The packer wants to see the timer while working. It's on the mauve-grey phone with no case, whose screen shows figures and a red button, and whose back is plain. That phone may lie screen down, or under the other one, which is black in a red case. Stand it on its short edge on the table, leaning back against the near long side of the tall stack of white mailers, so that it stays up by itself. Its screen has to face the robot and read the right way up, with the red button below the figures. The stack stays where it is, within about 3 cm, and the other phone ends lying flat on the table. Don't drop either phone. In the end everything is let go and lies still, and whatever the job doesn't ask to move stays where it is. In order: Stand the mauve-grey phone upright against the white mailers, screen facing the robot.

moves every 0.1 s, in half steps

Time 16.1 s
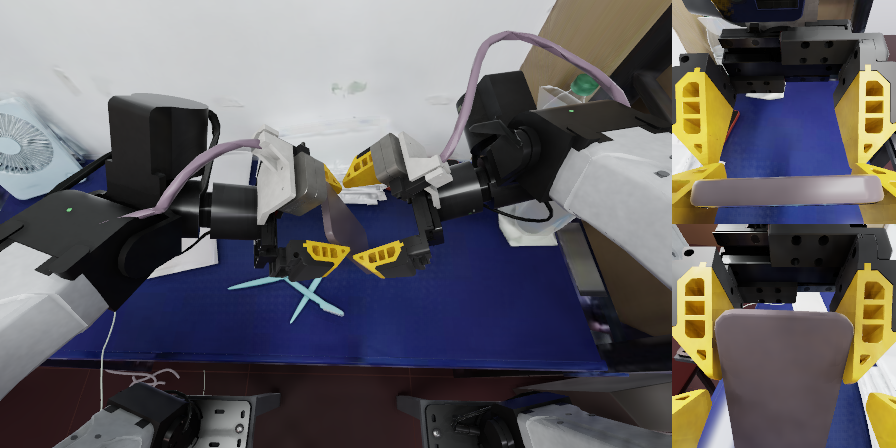C562 R505583294407536491489496599093 L503581293593535511510504401074

R571514512500504486500 L499500504
R576518519501508478500 L497502508498492502490
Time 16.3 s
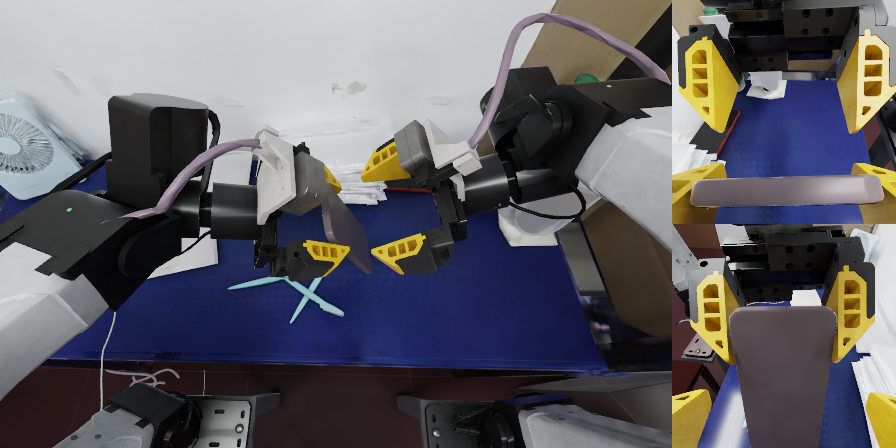C562 R512579295407537494493499600093 L503581294593535512511503401074

R576524523506510471500 L494502511495488503490
R574532520502516458500 L487506518491476507490
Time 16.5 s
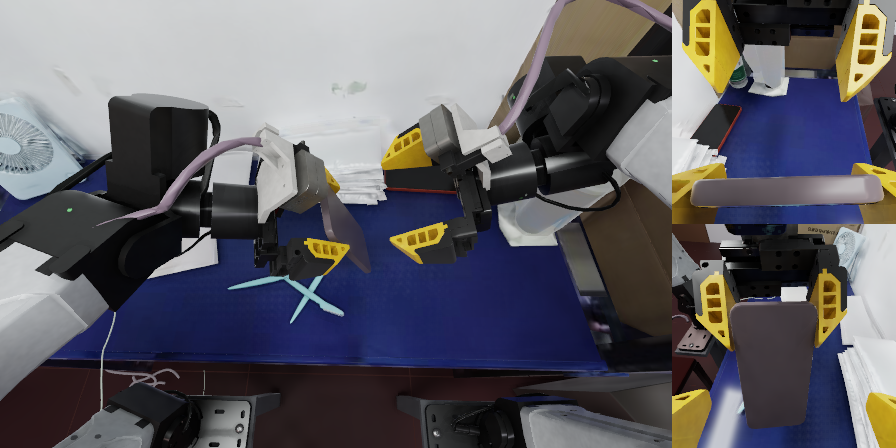C562 R517577298408540499497495600093 L503582295592537514514501401074

R574540518495520451500 L480506526488468511490
R575540514489526446500 L475506533488458512490
